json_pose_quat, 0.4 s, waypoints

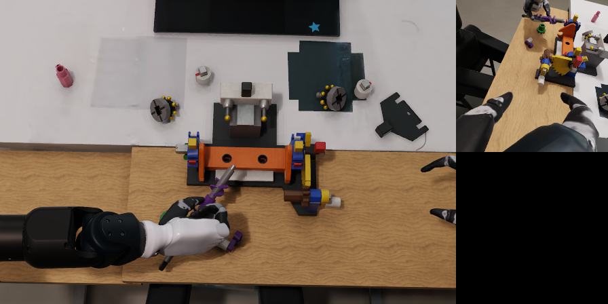R 426 -295 184, -14 82 -55, 96 26 15, 58, tips 11 85 165, 13 159 178, -5 101 117, -19 108 113, -38 117 111. L 397 53 102, 85 -11 -51, -37 -81 -45, 16, tips 11 106 157, 12 150 160, 26 112 111, 34 109 111, 57 108 108. Camera 119 -9 1117, 35 3 -94, 10 -100 0
{"right": {"position": [0.426, -0.295, 0.184], "rotation": [0.334, -0.508, -0.719, -0.338], "gripper": 0.058, "thumb": [0.011, 0.085, 0.165], "index": [0.013, 0.159, 0.178], "middle": [-0.005, 0.101, 0.117], "ring": [-0.019, 0.108, 0.113], "little": [-0.038, 0.117, 0.111]}, "left": {"position": [0.397, 0.053, 0.102], "rotation": [0.105, -0.820, 0.289, -0.483], "gripper": 0.016, "thumb": [0.011, 0.106, 0.157], "index": [0.012, 0.150, 0.160], "middle": [0.026, 0.112, 0.111], "ring": [0.034, 0.109, 0.111], "little": [0.057, 0.108, 0.108]}}

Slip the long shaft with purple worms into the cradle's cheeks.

{"right": {"rotation": [0.333, -0.508, -0.718, -0.338], "gripper": 0.064, "thumb": [0.011, 0.086, 0.165], "index": [0.013, 0.158, 0.178]}, "left": {"position": [0.429, 0.029, 0.113], "rotation": [0.123, -0.686, 0.537, -0.475], "gripper": 0.000, "middle": [0.026, 0.113, 0.111]}}
